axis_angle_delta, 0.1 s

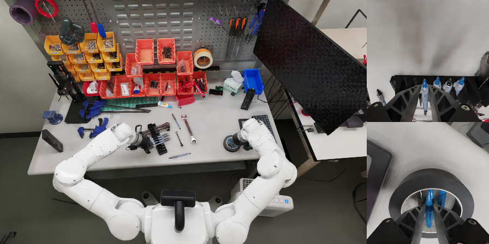R 512 -300 24, 20 15 -97, -60 80 0, 12. L 453 193 40, 22 -42 -88, 89 46 0, 11. Camera -103 -26 1216, 53 3 -85, 6 -100 0

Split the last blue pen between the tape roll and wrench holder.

right position: 0.2 -0.1 -0.4; rotation: -0.11 -0.99 0.02 0.4; gripper: 2.4
left position: -0.1 0.0 -0.4; rotation: 0.16 0.35 0.92 0.1; gripper: 2.3
